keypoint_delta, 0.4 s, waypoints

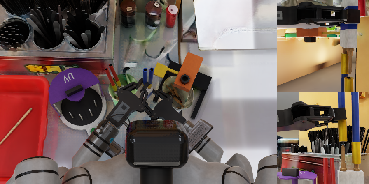R 30 1055 352, -73 0 69, 69 0 73, 38. L 14 923 342, 61 -12 78, -79 0 61, 11. Camera 1220, 0 95 33, 100 0 0

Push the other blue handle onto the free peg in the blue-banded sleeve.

R500500500526500528474500473 L500506500509500494492500507
